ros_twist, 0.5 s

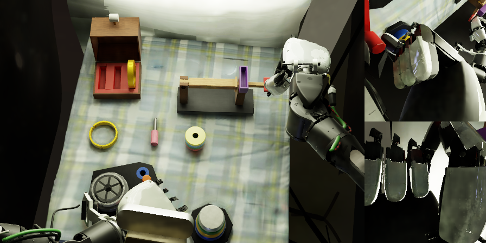R 557 -200 110, 33 66 -67, -89 45 0, 0, tips 43 84 63, 45 58 67, 27 75 4, 41 71 -10, 53 70 -27. L 224 26 62, -14 -20 -97, 77 -64 2, 19, tips 20 -93 80, 19 -48 81, 19 -74 17, 37 -73 8, 51 -74 -6. Camera 11 -50 1016, 43 4 -90, 8 -100 0

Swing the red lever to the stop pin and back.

right_twist: {linear: {x: 0.000, y: 0.000, z: 0.000}, angular: {x: 0.00, y: 0.00, z: 0.00}}
right_gripper: {position: 0.000}
right_thumb: {thumb_x: 0.000, thumb_y: 0.000, thumb_z: 0.000}
right_index: {index_x: 0.000, index_y: 0.000, index_z: 0.000}
right_middle: {middle_x: 0.000, middle_y: 0.000, middle_z: 0.000}
right_ring: {ring_x: 0.000, ring_y: 0.000, ring_z: 0.000}
right_little: {little_x: 0.000, little_y: 0.000, little_z: 0.000}
left_twist: {linear: {x: -0.016, y: 0.015, z: -0.001}, angular: {x: 0.00, y: -0.01, z: -0.12}}
left_gripper: {position: 0.000}
left_thumb: {thumb_x: 0.000, thumb_y: 0.000, thumb_z: 0.000}
left_index: {index_x: 0.000, index_y: 0.000, index_z: 0.000}
left_middle: {middle_x: 0.000, middle_y: 0.000, middle_z: 0.000}
left_ring: {ring_x: 0.000, ring_y: 0.000, ring_z: 0.000}
left_little: {little_x: 0.000, little_y: 0.000, little_z: 0.000}
